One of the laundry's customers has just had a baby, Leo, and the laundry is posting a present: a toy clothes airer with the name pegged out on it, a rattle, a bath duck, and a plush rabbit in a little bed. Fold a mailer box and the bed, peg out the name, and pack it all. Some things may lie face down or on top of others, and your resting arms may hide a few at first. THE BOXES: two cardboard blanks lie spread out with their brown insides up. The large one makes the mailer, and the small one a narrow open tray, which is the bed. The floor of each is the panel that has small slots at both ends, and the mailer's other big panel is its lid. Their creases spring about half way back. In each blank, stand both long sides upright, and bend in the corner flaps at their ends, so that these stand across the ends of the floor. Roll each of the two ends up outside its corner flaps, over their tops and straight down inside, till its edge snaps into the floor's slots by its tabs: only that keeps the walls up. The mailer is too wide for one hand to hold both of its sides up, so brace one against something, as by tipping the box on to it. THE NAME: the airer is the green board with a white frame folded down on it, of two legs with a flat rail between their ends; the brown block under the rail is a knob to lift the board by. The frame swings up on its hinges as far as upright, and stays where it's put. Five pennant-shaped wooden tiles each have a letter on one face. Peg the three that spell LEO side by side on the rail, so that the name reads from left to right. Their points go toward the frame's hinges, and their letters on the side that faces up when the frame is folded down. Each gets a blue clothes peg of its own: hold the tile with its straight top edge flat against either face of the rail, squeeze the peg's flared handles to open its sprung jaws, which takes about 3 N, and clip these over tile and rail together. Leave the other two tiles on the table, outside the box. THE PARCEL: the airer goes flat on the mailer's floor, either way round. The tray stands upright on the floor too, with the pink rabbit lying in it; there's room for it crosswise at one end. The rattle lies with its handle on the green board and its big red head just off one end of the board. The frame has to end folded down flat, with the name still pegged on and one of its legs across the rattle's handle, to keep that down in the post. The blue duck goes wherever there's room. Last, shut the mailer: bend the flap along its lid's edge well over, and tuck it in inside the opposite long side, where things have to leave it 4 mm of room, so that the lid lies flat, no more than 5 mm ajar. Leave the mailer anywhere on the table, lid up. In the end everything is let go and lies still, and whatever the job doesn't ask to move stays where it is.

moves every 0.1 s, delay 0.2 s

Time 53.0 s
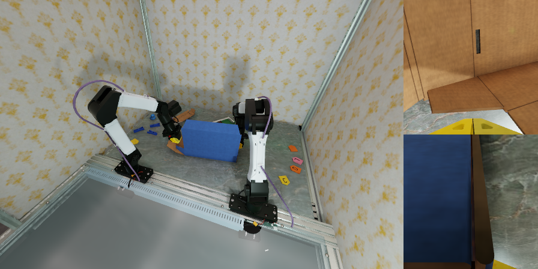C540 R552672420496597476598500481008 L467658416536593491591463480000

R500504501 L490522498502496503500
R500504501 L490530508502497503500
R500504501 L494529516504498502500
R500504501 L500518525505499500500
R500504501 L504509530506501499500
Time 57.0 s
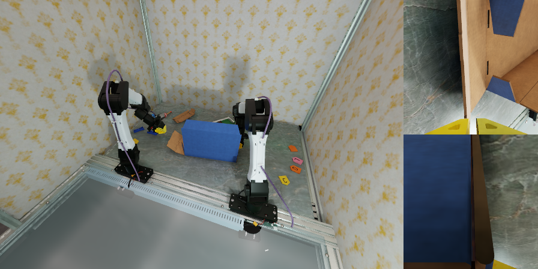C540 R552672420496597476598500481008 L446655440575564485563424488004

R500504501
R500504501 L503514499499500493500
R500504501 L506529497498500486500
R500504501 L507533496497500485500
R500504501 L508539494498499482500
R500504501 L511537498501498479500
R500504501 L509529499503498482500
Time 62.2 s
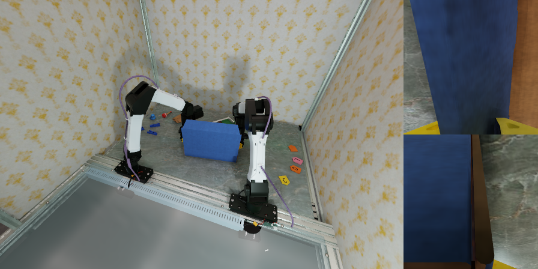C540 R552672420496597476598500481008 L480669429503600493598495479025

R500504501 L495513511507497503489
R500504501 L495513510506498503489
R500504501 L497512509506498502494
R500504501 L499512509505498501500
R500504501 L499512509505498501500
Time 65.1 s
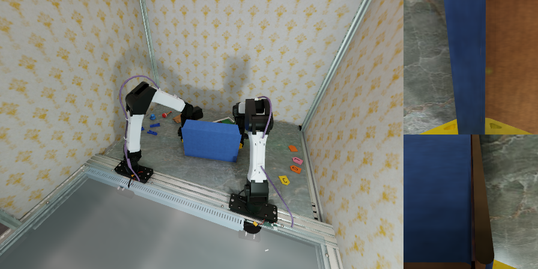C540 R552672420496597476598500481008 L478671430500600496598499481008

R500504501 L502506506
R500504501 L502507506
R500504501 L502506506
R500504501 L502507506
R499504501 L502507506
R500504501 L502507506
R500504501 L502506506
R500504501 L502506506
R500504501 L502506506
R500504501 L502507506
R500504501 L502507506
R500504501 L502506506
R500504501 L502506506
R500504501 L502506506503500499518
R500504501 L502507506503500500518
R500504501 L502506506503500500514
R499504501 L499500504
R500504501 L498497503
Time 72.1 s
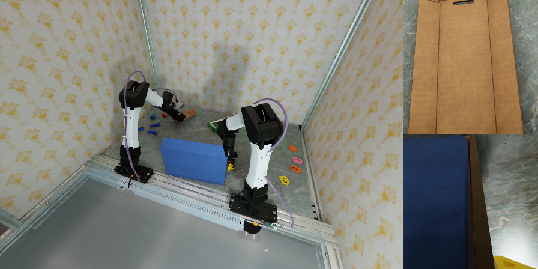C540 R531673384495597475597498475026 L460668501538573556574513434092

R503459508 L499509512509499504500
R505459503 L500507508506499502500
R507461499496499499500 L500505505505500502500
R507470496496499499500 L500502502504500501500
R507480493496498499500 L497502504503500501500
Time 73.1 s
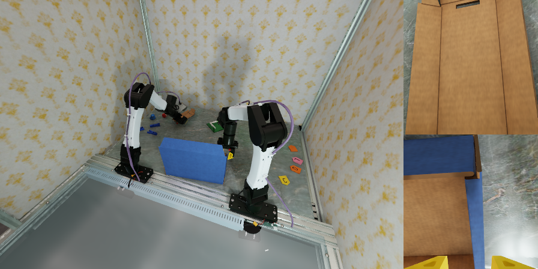C540 R531658389493597479596501473026 L461672505533571563573523436092

R504493498 L499507504494502491500
R504496497 L502510500491502488500
R502498498 L503514496489502487500
L503516494488502487500
L504516493488502487500
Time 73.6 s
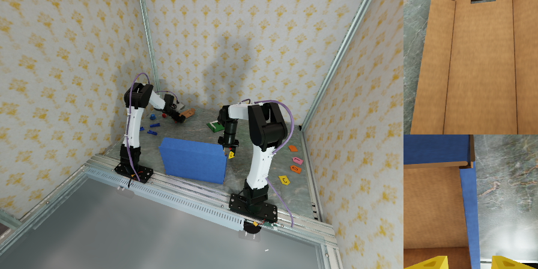C540 R531656388494597477597500474026 L458673509536570561575517436092

L505511494490502490500
L505508494493502493500
L505505494495502495500
L503506494496501497500
L502506494497501497500
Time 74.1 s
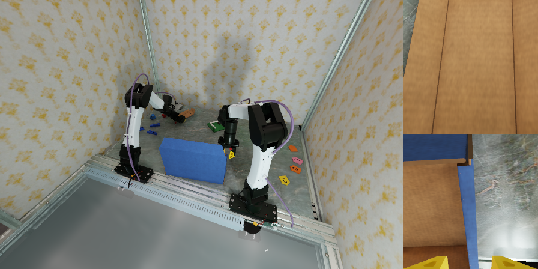C540 R532656388494597476597499475026 L458676509544571555576504435092

L502506495497501498500
L502505495497501498500
L500505496
L500504497
L499502498
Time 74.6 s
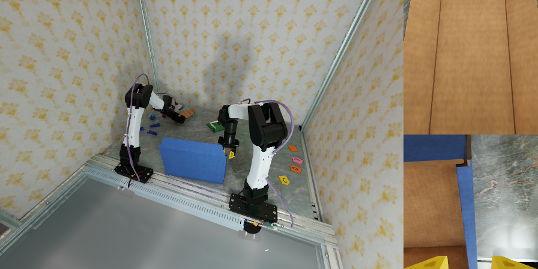C540 R532656388495597476597499475026 L459677508546571553575501434092

L499502499
L499502499
L499502499
L499502499
L499502499
L499502499
L499502499
L499502499
L499502499
L499502499500500500492
L499502499500500500492
L500502499500500500484
L499504498499500501484
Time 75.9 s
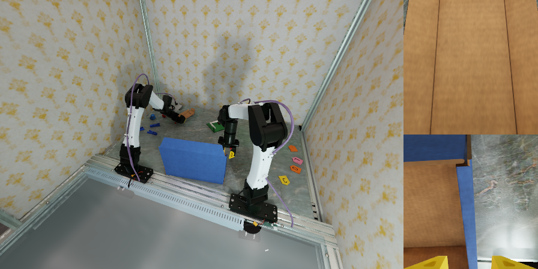C540 R532656388495597476597499475026 L459677508547571553575499434088

L499505496498499502484
L499506496498499502484
L499506496498500502484
L500505496498500502484
L500504497499500502487
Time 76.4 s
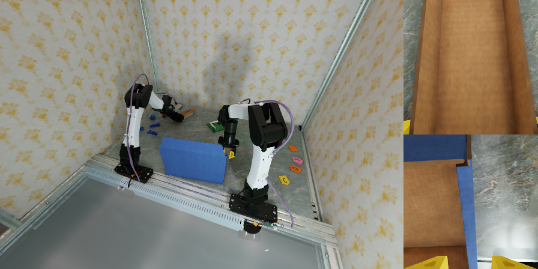C540 R532656388495597476597499475026 L459676508548570553575499434062

L500504497499500501490
L498504498499499501492
L498504498499499501492
L498503498
L498503498
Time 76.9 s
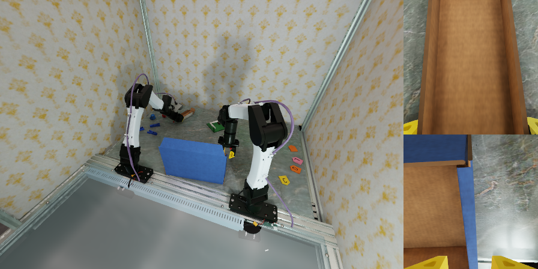C540 R532656389495597477597499475026 L459676508548570553575499434052

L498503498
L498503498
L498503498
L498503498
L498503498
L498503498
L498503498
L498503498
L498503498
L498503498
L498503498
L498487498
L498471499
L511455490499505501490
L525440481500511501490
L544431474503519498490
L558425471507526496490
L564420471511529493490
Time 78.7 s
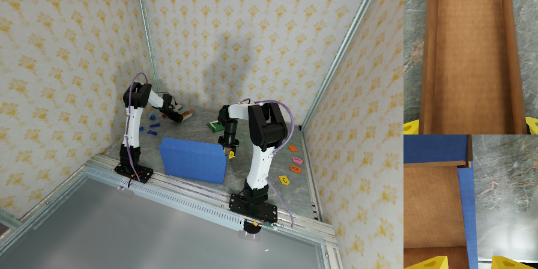C540 R532656389495597477597499475026 L458676503544576547575497434052

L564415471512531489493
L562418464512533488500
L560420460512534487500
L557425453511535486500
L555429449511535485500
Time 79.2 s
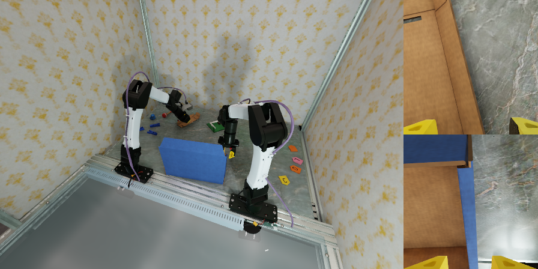C540 R532656389495597477597499475026 L477665484553581526551495414042

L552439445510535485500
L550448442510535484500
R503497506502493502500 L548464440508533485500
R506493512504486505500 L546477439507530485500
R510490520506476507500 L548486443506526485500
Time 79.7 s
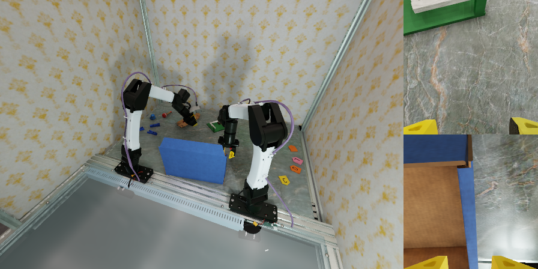C540 R532656389495597477597500475026 L493658462561579505516494402042

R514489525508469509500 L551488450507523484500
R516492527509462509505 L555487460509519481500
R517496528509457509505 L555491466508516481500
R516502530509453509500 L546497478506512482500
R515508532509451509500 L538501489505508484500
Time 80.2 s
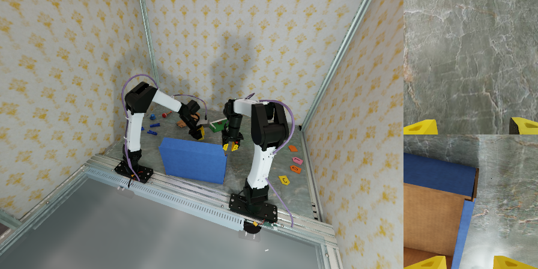C540 R536651398490599487599510503030 L504667437559579487489492401042

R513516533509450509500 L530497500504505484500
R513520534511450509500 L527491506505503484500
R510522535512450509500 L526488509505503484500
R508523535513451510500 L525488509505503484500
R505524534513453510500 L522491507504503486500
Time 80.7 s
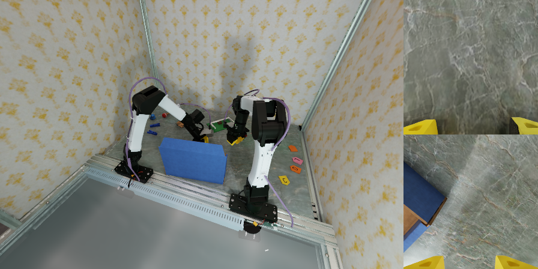C540 R544652409488599495582513556031 L509677431560578484483493402042

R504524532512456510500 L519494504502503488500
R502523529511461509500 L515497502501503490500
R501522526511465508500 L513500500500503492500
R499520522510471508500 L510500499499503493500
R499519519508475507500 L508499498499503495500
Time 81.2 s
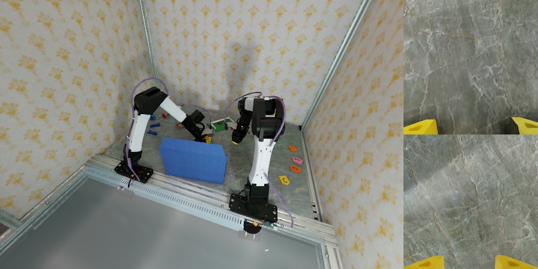C540 R550658420483598501544507589031 L513677433566574487482499402042

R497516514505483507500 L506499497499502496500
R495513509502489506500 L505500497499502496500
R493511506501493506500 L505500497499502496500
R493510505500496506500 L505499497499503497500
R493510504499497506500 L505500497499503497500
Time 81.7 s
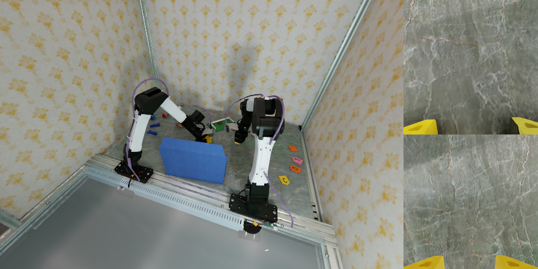C540 R551660424480598505523499597031 L514677433568572488482500402042

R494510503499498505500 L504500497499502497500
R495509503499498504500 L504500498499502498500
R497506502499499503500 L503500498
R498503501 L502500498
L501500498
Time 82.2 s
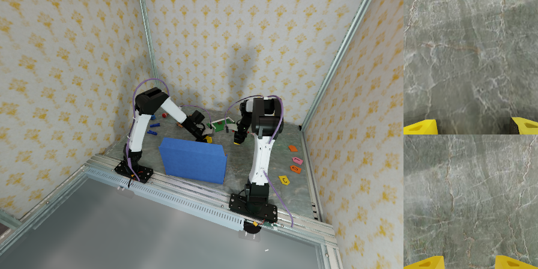C540 R550662425476597504520500598031 L515677433569571487481500402042

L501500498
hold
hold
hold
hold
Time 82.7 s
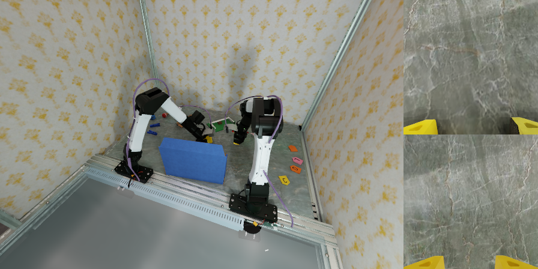C540 R549663425474597504519501598031 L515677433570570486481500402042

L495486501
L489473503
L478462520500495501500
L468451535500489502500
L461446554502481500508
L462442566506477498508
L465443570509475496519
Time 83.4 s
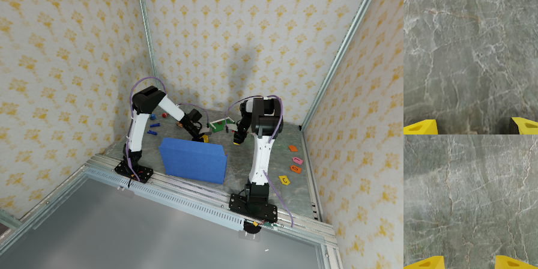C540 R549663425474597504519501598031 L507676436565575486487492401044

L465447571509474495515
L463451574509472494523
L462451576510471493516
L462450577512471492520
L462449578514471492513
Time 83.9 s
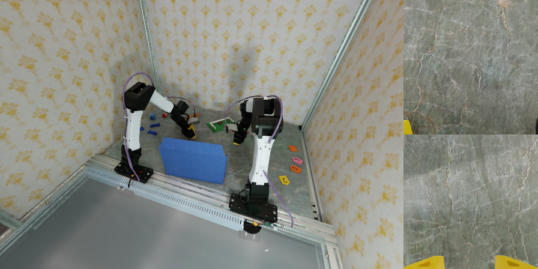C540 R549663425474597504519501598031 L487673457561579505520490403076

L466449576516473492507
L468449575517475492500
L476450567518479492500
L481453560517483492500
L491457547516489493500
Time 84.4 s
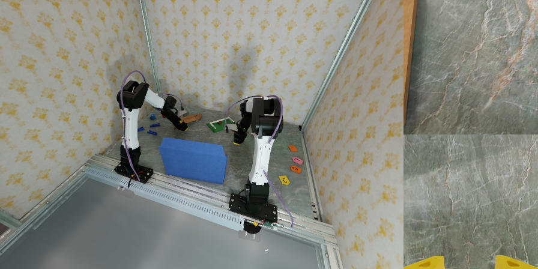C540 R549663425474597504519501598031 L468671476554580525552491415092

L498459538515493493500
L503461532515496494500
L504462530514497494500
L504462530514497495500
L504462529514497495500
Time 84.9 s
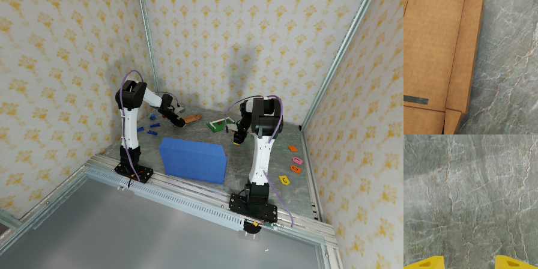C540 R549663425474597504519501598031 L464669483553579532560492420092

L503465526513497495500
L501473518510498496500
L501480511507499497500
L501483506506500498500
L502485504504500499500
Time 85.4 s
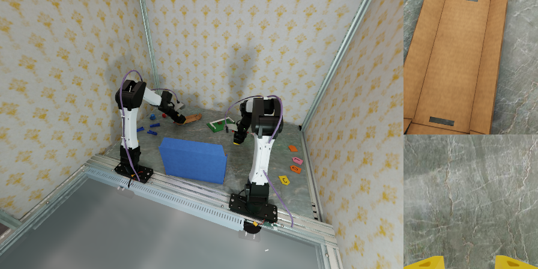C540 R549663425474597504519501598031 L464664489554574540562497422092

L501490502
L501496500
L500502498
L500504497
L500504497
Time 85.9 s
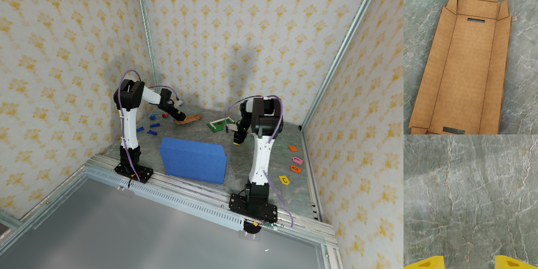C540 R549663425474597504519501598031 L465659491555571544562500422092

L500503497
L500503497
L500503497
L500503497
L500503497
L500503497
L503509502504505504500
L506516506509510507500
L508521510514514510500
L510527514517516511500
L511533512515515511500
L510534510513513509500
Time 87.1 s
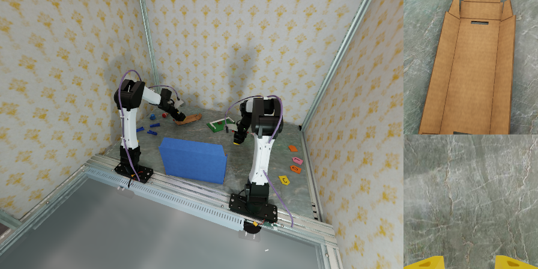C540 R550663425475597504519501598031 L465659492555570546559507419092

L507533507509509507500
L504533504506506504500
L503528501503504503500
L502525498501504503500
L500522500500503502500
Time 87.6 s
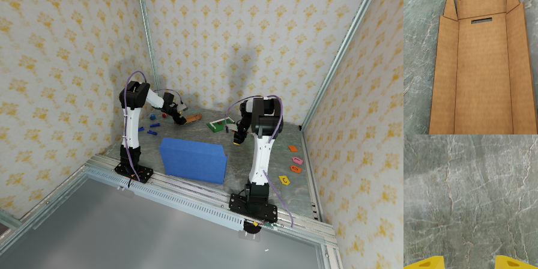C540 R550663425475597504519501598031 L467667496554568549547524415092

L498522502499503502500
L497522505499502502500
L497520507499503502500
L497518508496502499500
L498517507493502497500
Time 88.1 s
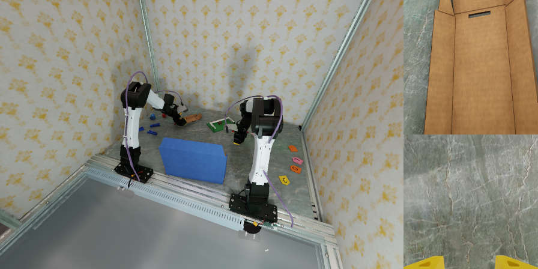C540 R550663425475597504519501598031 L467669497554569549545525414092

L498520503488502495500
L499525497483503493500
L501528494481503492500
L501529491480503492500
L502529489480502492500
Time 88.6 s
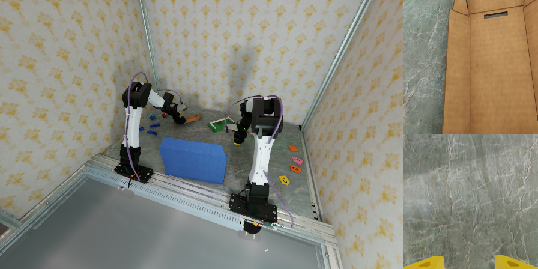C540 R550663425475597504519501598031 L466670501556569546546520413092

L502525489484502493500
L502521490488502495500
L501519490490502496500
L501518492492502497500
L501518493493502498500
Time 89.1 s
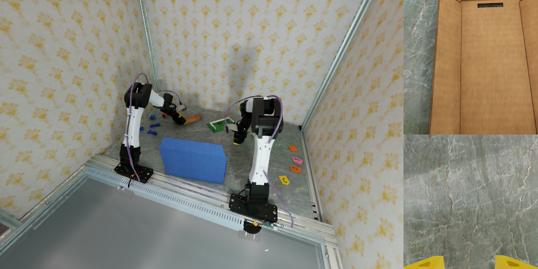C540 R550663425475597504519501598031 L466673500560571537547506412092

L500518494493502498500
L500516494494501498500
L500510495496501499500
L500505497
L500504498
